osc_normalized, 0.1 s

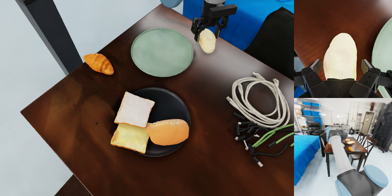R 870 316 38, 19 -14 -97, -56 -83 1, 79. Camera 1078 -294 652, -30 33 -89, 75 67 0

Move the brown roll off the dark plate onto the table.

[0.000, 0.004, -0.001, 0.000, 0.000, 0.000, -0.87]
